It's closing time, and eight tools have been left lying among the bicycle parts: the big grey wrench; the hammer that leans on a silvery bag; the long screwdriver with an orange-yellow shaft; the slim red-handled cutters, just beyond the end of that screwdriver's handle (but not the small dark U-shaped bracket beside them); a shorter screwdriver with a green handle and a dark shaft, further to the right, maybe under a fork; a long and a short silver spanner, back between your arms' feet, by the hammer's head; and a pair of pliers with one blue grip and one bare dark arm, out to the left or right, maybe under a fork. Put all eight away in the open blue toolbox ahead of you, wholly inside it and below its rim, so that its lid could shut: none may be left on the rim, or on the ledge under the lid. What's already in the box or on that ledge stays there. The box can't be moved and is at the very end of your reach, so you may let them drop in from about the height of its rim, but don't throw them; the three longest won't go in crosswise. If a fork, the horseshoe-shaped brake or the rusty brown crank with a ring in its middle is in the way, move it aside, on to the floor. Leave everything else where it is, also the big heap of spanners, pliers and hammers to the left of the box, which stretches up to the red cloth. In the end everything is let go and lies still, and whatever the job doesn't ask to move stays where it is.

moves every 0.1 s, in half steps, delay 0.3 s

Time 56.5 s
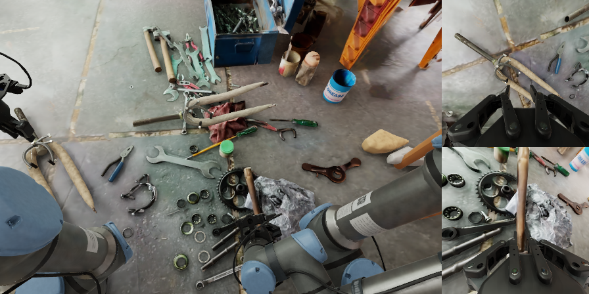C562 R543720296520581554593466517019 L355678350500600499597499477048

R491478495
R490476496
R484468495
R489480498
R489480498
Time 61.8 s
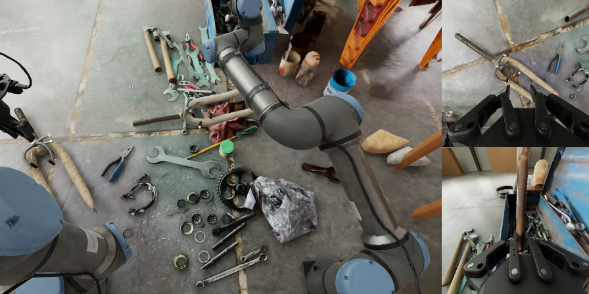C562 R526665513491552585600503509019 L355678350500600499597499477048

R528500512
R508502502
hold
R500496500
R500494500
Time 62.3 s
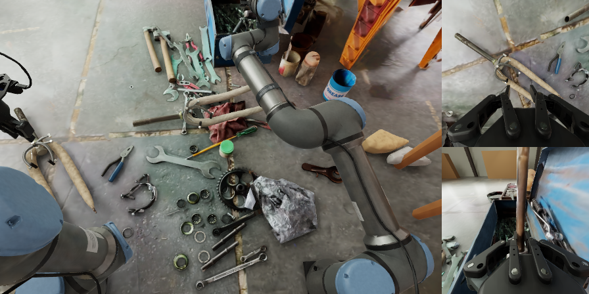C562 R540666519494547588600499507019 L355678350500600499597499477048

R500494500
R500494500
R500496500
R500496500
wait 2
R500530504
R498588511
R499618513
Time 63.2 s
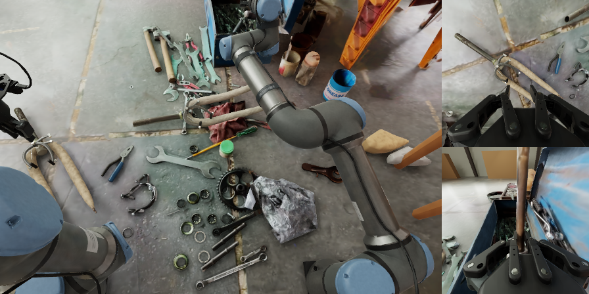C562 R539665519494547588600499507019 L355678350500600499597499477048

R502588508
R502534504
R502508501
R500506500
R501510498
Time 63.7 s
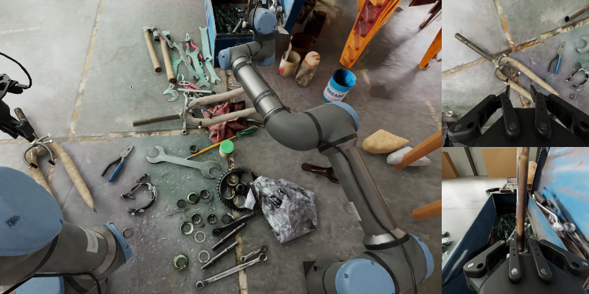C562 R539679521494547588600499507019 L355678350500600499597499477048

R500508500
hold
hold
R500508500
R500506500
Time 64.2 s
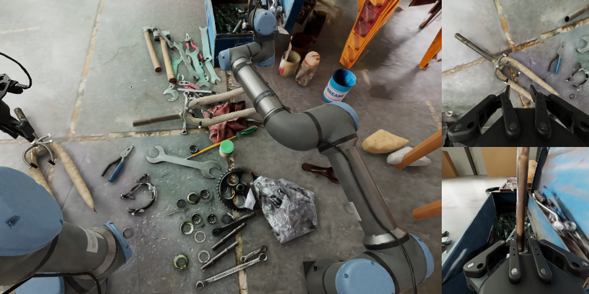C562 R539679521494547588600500507019 L355678350500600499597499477048

R500504500
hold
hold
R500500500500500500525
R500500500500500500525
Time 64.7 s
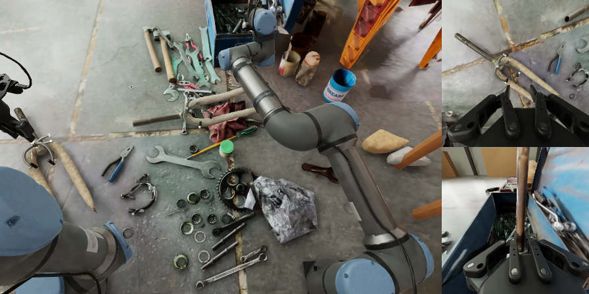C562 R539680521494547588600499507019 L355678350500600499597499477048

R500500500500500500525
R500500500500500500517
R501488498500500500505
R502476497
R500466496
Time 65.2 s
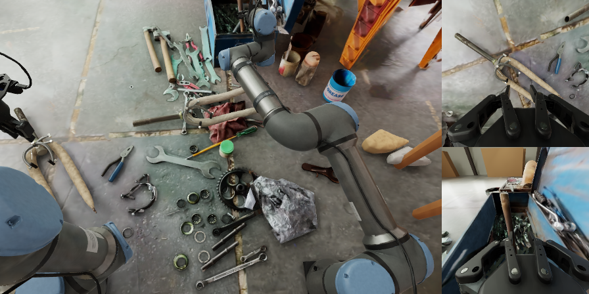C562 R539680521494547588600499507044 L355678350500600499597499477048

R500464496
R500464496
R500462496
R500464496
R499464495
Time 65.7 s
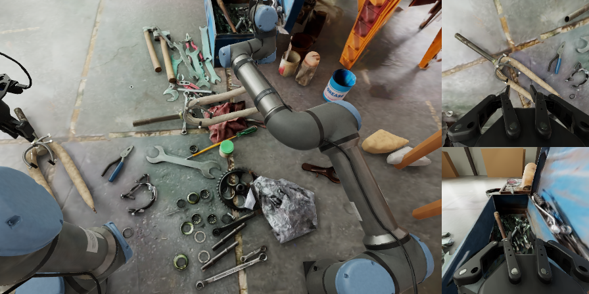C562 R540674520494547588600499507044 L355678350500600499597499477048

R499462495
R499462495
R500464496
R499462497
R498462496
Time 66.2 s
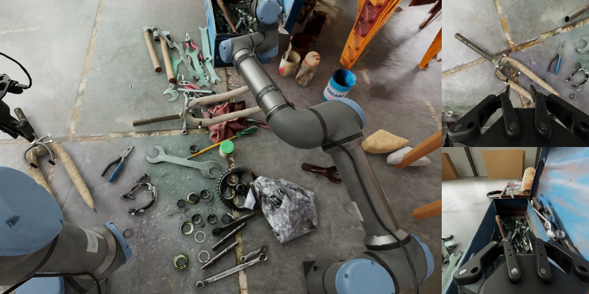C562 R540667519494547588600499507044 L355678350500600499597499477048

R499460495
R499462495
R499474497
R498488499
hold
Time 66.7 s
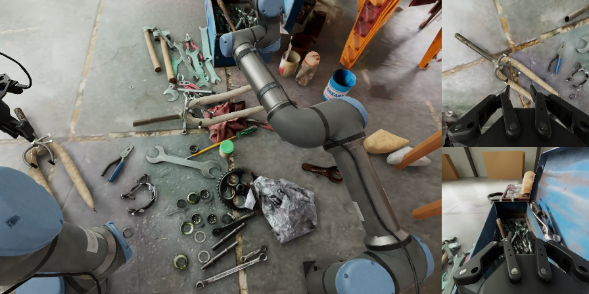C562 R540660518494547588600499507044 L355678350500600499597499477048

hold
R498496499
R498496499
hold
hold
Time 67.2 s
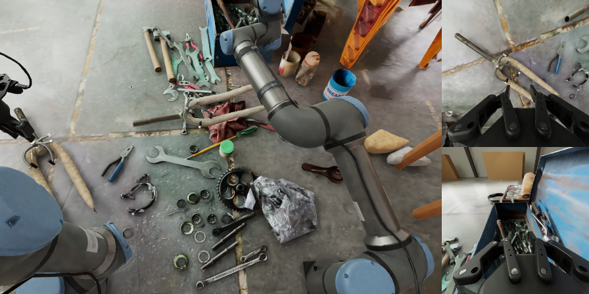C562 R540658518494547588600499507044 L355678350500600499597499477048

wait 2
R499502497
R497508493496496495500
R493514489491490488500
R488522481488482478500
R487532471484476472500
R485540460482470468500
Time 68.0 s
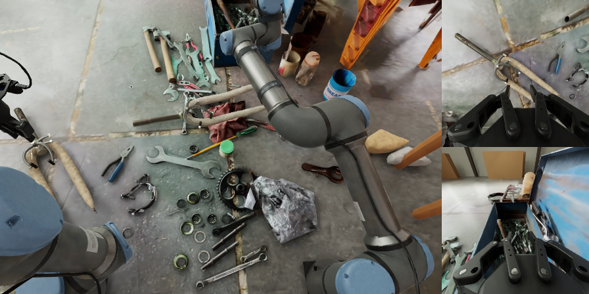C562 R539659517493549587599497510044 L355678350500600499597499477048

R483546447480466464500
R483550436476460462500
R484556422476454459500
R487560410473450460500
R492566394473446460500
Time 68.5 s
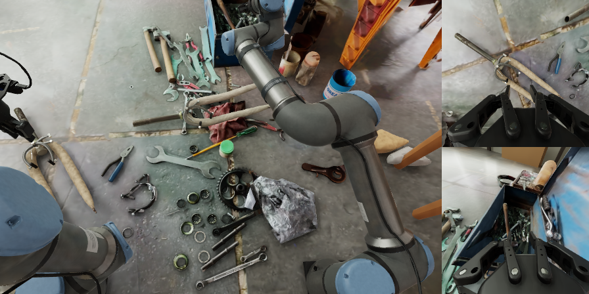C562 R536669507489564576591475534044 L355678350500600499597499477048

R494564379472442462500
R500564366471438463500
R504562355470436468500
R508562345470436472500
R511560336471434478500
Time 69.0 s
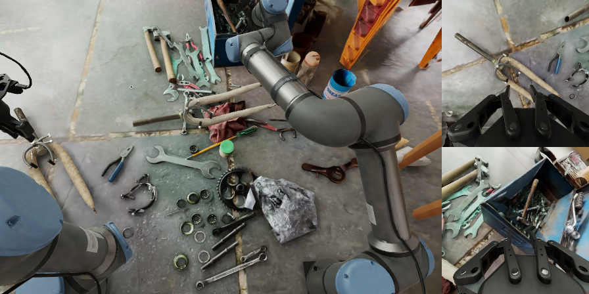C562 R534683483483583554557464574044 L355678350500600499597499477048

R516554332472436481500
R521552328473436486500
R523544331476440490500
R523542336475444494500
R525536344477448495500
